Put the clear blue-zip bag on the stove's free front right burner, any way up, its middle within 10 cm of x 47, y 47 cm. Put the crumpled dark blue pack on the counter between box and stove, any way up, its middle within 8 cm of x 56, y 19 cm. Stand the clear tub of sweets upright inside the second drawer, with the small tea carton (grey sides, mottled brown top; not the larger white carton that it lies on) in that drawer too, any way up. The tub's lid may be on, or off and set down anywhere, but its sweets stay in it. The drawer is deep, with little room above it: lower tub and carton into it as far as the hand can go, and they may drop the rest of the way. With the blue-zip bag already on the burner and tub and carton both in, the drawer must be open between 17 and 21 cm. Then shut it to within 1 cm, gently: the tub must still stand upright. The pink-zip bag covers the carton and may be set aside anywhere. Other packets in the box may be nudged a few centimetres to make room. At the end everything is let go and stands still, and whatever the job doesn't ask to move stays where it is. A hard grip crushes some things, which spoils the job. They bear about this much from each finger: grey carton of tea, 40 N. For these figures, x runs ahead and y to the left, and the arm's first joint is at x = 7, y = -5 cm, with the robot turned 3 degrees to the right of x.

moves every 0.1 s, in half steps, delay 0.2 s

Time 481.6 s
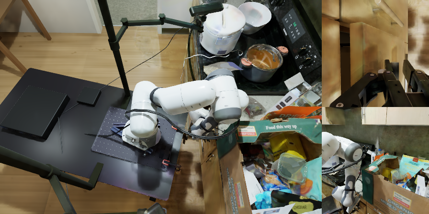C561 R585821359538587470409540502023e563653347

R423496503503502517500
R425496505503502517500
R426496503503502517500
R426496503503502517500
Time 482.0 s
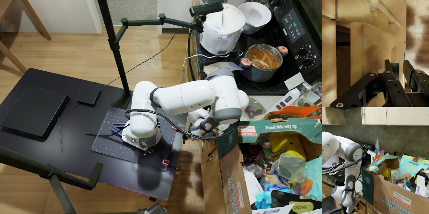C561 R583821359537588471408539501023e563653347

R426496503503502517500
R426496503503502517500
R426496503503502517500
R441492506503502510500
R452488507502502504500
R461486509503502500500
R461486509
R461486509
R461486509
R454486509503504502500
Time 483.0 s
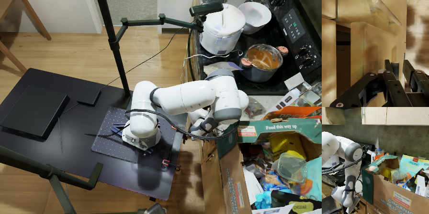C561 R583821359538588471408540500023e563653347

R450488508502502504500
R450488508502502507500
R448488507503502510500
R445488507503502512500
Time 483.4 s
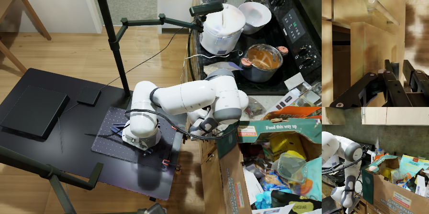C561 R582821359538588472408539501023e563653347

R442488508505502514500
R442490508505502514500
R444490509505504514500
R445490507503504512500
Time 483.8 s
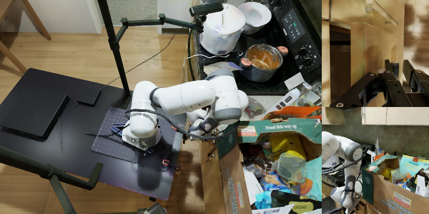C561 R581821359537588472408539500023e563653347

R447490508503504512500
R447490508503504512500
R448490507503504512500
R450490508503504512500
R452490507503504512500
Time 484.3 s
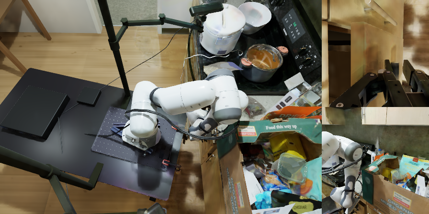C561 R580821359537589472408538500023e563653347

R455490507503504512500
R455490507503504512500
R464490506503504510500
R472490504502504507500
R479492505502504504500
R485492504502504501500
R490492503
R496492502500502497500
R503492502
R503492502
R503492502
R503492502
R503492502
R503492502
R503492502
R503492502
R503492502
R503492502
R503492502
R502494501
R502494501
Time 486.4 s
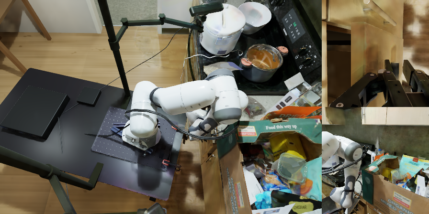C561 R579821359537589472408539500023e563652347

R502494501
R505498494
R505504486
R505510486
